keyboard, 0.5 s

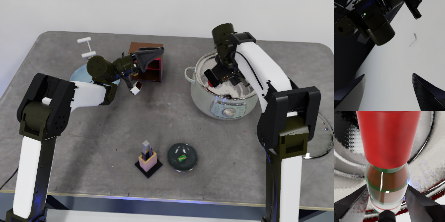R 238 596 598, 30 84 44, -50 -25 83, 42. L -15 478 567, 92 -34 20, 1 54 84, 55. Camera 726, 1 81 58, 100 -1 0

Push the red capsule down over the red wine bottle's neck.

R> f14 w1 x42
